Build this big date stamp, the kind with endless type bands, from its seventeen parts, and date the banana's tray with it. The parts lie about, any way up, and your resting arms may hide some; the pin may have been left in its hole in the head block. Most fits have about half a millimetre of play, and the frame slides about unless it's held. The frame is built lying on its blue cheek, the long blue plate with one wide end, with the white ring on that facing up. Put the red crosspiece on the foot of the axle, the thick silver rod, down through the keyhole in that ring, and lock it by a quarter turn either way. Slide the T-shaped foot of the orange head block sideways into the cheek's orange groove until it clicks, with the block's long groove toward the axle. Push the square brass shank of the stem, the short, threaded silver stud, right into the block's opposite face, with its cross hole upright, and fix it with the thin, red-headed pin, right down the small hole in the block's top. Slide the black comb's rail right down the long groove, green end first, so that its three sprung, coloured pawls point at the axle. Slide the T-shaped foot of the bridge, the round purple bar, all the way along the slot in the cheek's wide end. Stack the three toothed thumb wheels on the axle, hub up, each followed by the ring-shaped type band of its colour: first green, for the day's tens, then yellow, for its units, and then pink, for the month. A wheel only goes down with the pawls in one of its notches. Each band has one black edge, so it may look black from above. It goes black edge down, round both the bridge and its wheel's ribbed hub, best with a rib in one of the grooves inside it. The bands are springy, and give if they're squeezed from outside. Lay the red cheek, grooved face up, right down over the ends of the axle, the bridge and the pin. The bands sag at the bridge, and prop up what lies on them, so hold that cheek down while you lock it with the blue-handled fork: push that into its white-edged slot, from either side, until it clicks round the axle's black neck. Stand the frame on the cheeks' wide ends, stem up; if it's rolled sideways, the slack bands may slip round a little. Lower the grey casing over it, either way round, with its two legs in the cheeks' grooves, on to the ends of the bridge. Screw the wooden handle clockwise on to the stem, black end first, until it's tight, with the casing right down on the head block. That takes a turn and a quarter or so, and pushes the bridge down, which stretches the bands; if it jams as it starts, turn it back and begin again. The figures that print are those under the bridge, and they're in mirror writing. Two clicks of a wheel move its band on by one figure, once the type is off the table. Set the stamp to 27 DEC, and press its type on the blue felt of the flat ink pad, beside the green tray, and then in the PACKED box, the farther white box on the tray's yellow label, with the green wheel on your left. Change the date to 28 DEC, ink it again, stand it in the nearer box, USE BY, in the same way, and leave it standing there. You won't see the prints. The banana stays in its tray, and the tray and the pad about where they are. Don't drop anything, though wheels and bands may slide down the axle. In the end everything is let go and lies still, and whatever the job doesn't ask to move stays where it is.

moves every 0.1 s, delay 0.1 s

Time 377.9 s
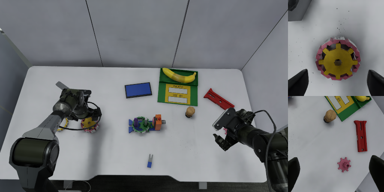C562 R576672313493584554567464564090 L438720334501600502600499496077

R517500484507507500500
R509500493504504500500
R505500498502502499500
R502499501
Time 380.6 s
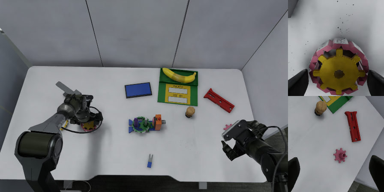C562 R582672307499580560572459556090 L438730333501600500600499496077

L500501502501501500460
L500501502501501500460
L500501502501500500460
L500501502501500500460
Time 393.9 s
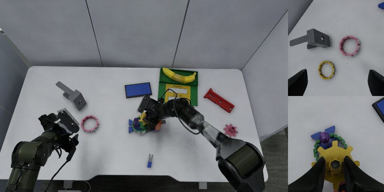C562 R505708335456588518538501592023 L434674312506581558566541436079

R501504500
R501504501
R501505501
R501506501
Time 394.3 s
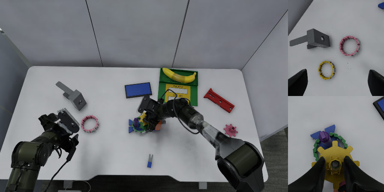C562 R505709335456588518538501592023 L434674312506581558566541436079

R501508500
R501507501
R501507501
R501508501
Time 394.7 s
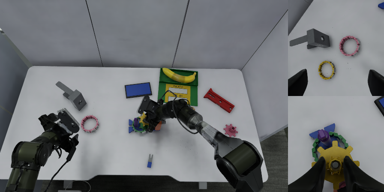C562 R505711335456588518538501592023 L434674312506581558566541436079

R501507501
R501507501
R501508501
R501507501
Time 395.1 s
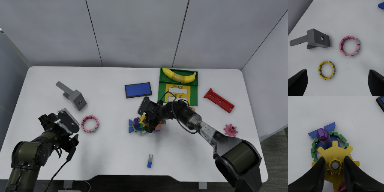C562 R505714335456588518538501592023 L434674312506581558566541436079

R501507501
R501507501
R501506501
R501504501
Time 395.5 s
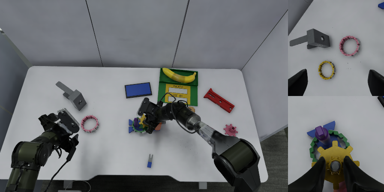C562 R505716335456588517538501592023 L434674312506581558566541436079

R501502501
hold
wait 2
R501500500500500500514 L497504506498499500500
R501500500500500500512 L495509511496498499500
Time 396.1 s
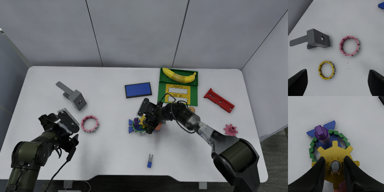C562 R505717335456588517538501592023 L434674312506581558565541436079

R501500500500500500510 L486524525492494497507
L478538536488491495507
R502496499 L468551544486489493508
R504493499 L462557545485487491505
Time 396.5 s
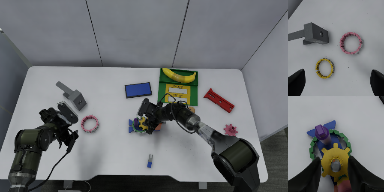C562 R505717335456588517538501593034 L430682319505587549570532437087

R510482497 L453567540485485490507
R516472496 L446574535486483489505
R528463496501502499500 L447573524488484490506
R537459497503504498500 L450567516490485490500
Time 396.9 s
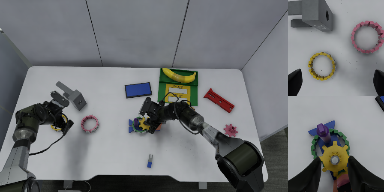C562 R508711334455588518538501592034 L415705331507594533583513445095

R552456498505507497500 L460554508493488492500
R562454498507509496500 L467545503495489494500
R572454494509511495500 L477532500497492496500
R576455490509512494500 L484522500498494497500
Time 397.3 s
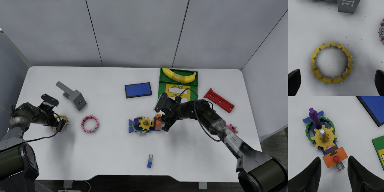C562 R524697333459587527545493589034 L403722334511596525590501456097

R578459483509513493500 L491512500499497498500
R578462478509514493500 L495507500
R578467471510516492500 L497504500
R578470466510517491500 L498504499
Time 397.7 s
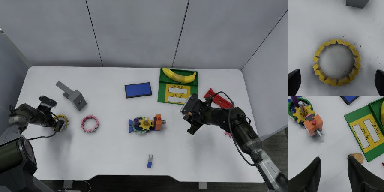C562 R548682328470585543557480580034 L401726334512596524591499458097

R573476462509517491500 L498504499
R569480460508517490500 L498504499
R556487463506516492500 L498503499
R546491466505514493500 L499502499
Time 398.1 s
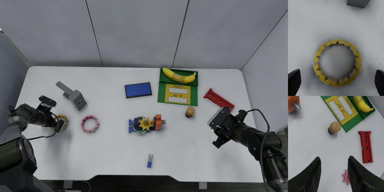C562 R573673314488581557568465564034 L400726334513596524591498459097

R532495475503510494500
R522497482502507496500
R513499490501505498500
R508500495500503499500
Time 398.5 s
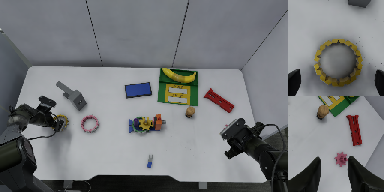C562 R580672308497579561571459557034 L400726334513596524591498459097

R505500497
R504500498
R503500498
R503500498
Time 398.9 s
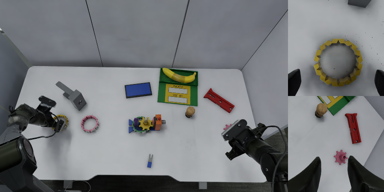C562 R581672308498579561572459556034 L400726334513596524591498459097

R502500498
R502500498
R501499499
hold
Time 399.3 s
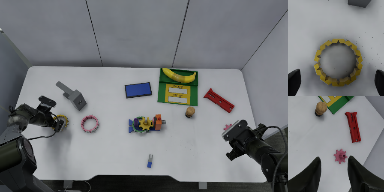C562 R582672307498580561572459556034 L400726334513596524591498459097

hold
hold
hold
L501503500
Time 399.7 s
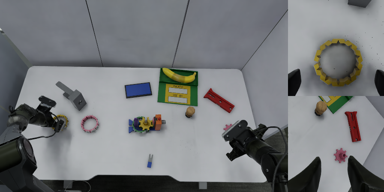C562 R582672307499580560572459556034 L400726334513596524591498459097

L501506501
L502513503
L503516503
L503517503
L504511503
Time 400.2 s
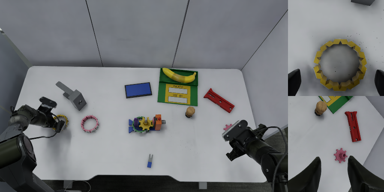C562 R582672307499580560572459556034 L400730335512596524592498460097

L504509503
L504508503
L503509503
L504509502
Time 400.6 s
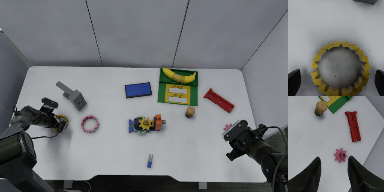C562 R582672307499580560572459556034 L400734336512596524592498461097

L504509502
L504509503
L504506502
L503503501
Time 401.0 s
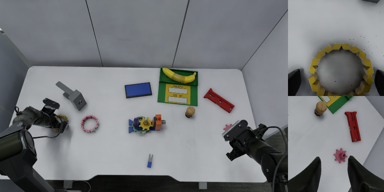C562 R582672307499580561572459555034 L401736336512596524592498461097

L503501501500501500460
L503501500500501500460
L503501500500501500471
L503500500500501500490
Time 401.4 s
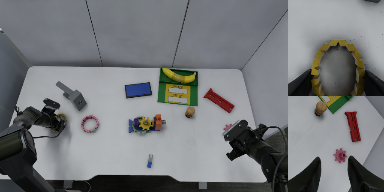C562 R582672307499580561572459555034 L401737336512596524592498460058

L503500500
L502500500
hold
hold
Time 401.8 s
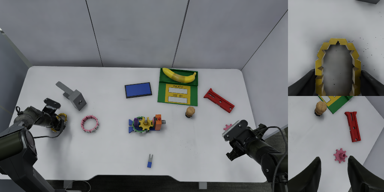C562 R582672307499580561572459555034 L401737336512596524592498460056

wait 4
L500498499
L500495499
L501485499
L502475499
L514468494499504500500
L524465490499508500500
L546466488499515500500
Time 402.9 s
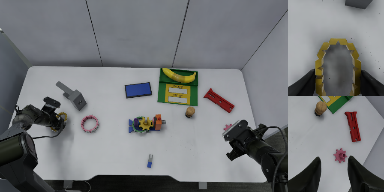C562 R582672307499580561572459555034 L404730335514596524591498458056

L563468486499520499500
L575469490499526499500
L580468494499529499500
L582469496499531499500
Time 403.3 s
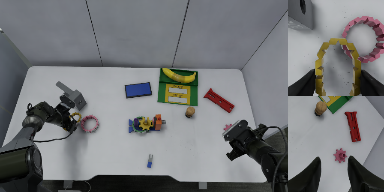C562 R582672307499580561572459555034 L425721332520596519578496438056

L582468499499532499500
L576470501500530500500
L571473501501528500500
L573476501501527501500
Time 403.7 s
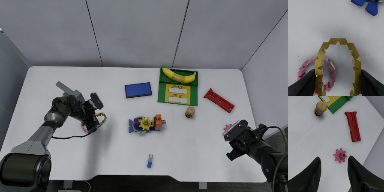C562 R582672307499580561572459555034 L453712331527596508551493414056

L578479502500528501500
L578483504501527501500
L574486506501524501500
L560492511502518501500
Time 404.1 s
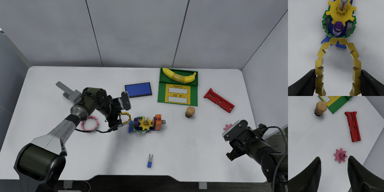C562 R582672307499580561572459555034 L483706332529596499518494402056

L549495514503513500500
L532500513503507500500
L522503511503504500500
L511505507
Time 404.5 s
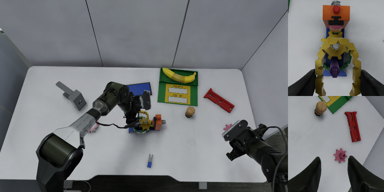C562 R582672307499580561572459555034 L496706334529596497506495400056

L506506505
L502503505
L501502506
L499501505
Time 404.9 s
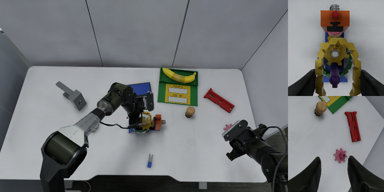C562 R582672307499580561572459555034 L499708334529596497505495400056

L499500504
L499500504
L499500504
L499500504
L499499503
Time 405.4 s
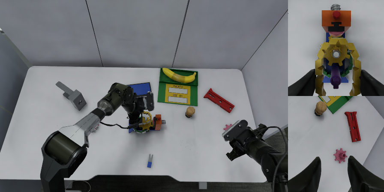C562 R582672307499580561572459555034 L499708334529596497505496400056

L499499503
L500499502
hold
hold
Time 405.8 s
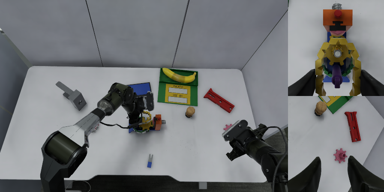C562 R582672307499580561572459555034 L498708335529596498505496400056

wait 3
L502501500
L504503499
L503504499
L503505498
L501506498
L501507498
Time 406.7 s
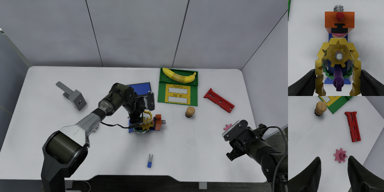C562 R582672307499580561572459555034 L499709336529596499505497400056

L500508497
L500508496
L499510496
L500511496
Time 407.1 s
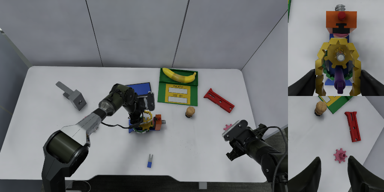C562 R582672307499580561572459555034 L499710336529596499506498400056

L500510496
L500511496
L500511496
L500510496
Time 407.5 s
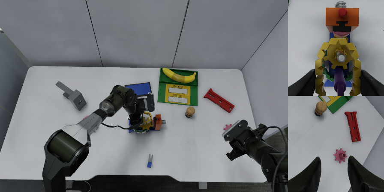C562 R582672307499580561572459555034 L499713336529596500506498400056

L500510496
L501511496
L501510496
L501510496
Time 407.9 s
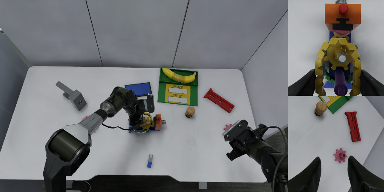C562 R582672307499580561572459555034 L499715336528596500506498400056

L501510495
L501509495
L501510495
L501510496
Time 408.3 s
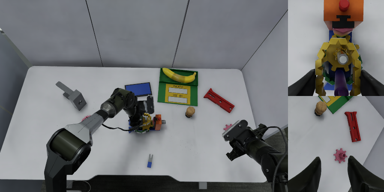C562 R582672307499580561572459555034 L499718336528596500506498400056

L501510496
L501510496
L501510495
L501509495
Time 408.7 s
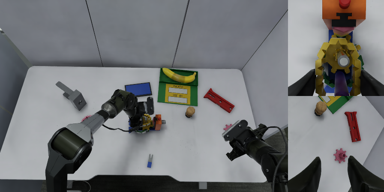C562 R582672307499580561572459555034 L499721336528596500506498400056

L501510495
L501511496
L501510496
L501510496
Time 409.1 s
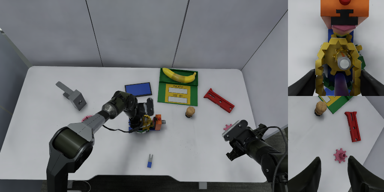C562 R582672307499580561572459555034 L499723336528596500506498400056

L501510495
L501509495
L501507495
L501504495
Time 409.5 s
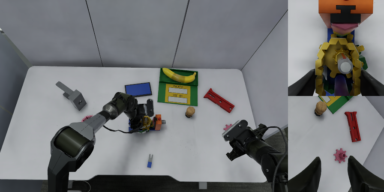C562 R582672307499580561572459555034 L499725336528596500506498400056

L500503496
L500502495
L500502496
L500501498
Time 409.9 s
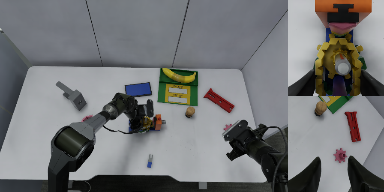C562 R582672307499580561572459555034 L499726335528596499505497400056

hold
hold
hold
R503505505499503501500 L500500500499500500534
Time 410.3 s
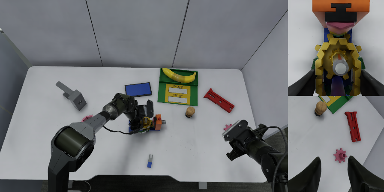C562 R582672307499580561572459555034 L499726335529596498505497400056

R505509510497506503500 L500500500499500500534
R513522522494516507505 L500500500499500500521
R520534534491524511505
R529549541489532514505 L499495501
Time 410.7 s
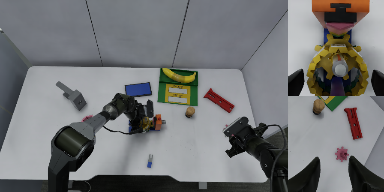C562 R584675310501582557579465550037 L499726335529596498505496400089

R534558543488537515500 L497491501
R535560537489537515500 L495483500
R534559530490535514500 L492475500
R534560523491534512505 L484461502503498500500
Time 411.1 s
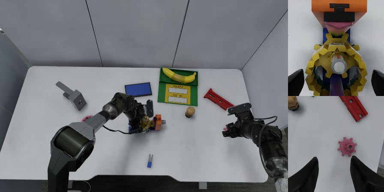C562 R595695321506591541597485519040 L499725334529596497505495400089

R534563519491534512505 L476453503505495501500
R530557513492530510500 L461446502508490501500
R526549508494526508500 L448445500510486502500
R518534504497518505500 L436446494512483502500
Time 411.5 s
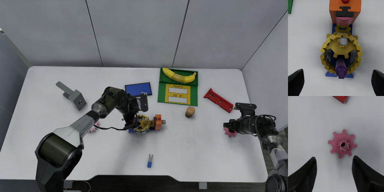C562 R605715326507596528599497485045 L491709336530595505512501401089

R513523503498512503500 L430446490513481502500
R507512502499506501500 L432452484513480502500
R504506501500503501500 L436457480512480502500
R503503501 L435461473514479503500
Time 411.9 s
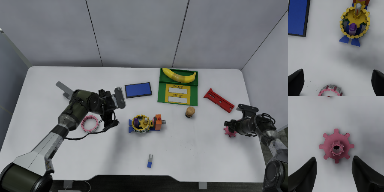C562 R608722326507597524596500472045 L470691333527593524532515406089

R503502501 L433462467515478503500
R502502501 L435468462516477503500
R502502501 L439473461516477503500
R501502500 L452482467513481503500
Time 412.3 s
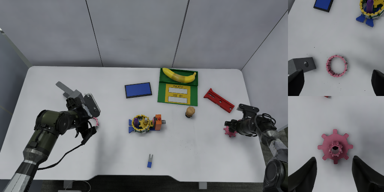C562 R609722326507597524596500472045 L448679322517588544553529420089

L463487473511484502500
L474492482508489502500
L481495487506492502500
L488498494504495502500
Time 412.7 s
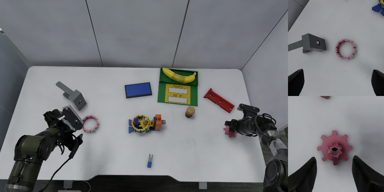C562 R609722326507597525596500471045 L437674313509583555564538433089

L493499497503497501500
L495499500502498501500
L496499501
L497498501
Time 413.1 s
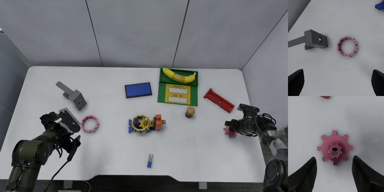C562 R609722326507597525596500471045 L436674312507582556565539435089

L497498501
L497499501
L498500501
hold
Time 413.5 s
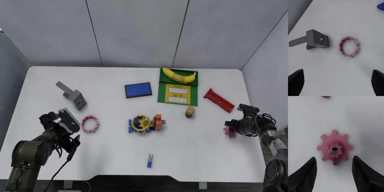C562 R609723326507597525596500471045 L435674312506581558566540436089

hold
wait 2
R500503501
R500506501
R500512503
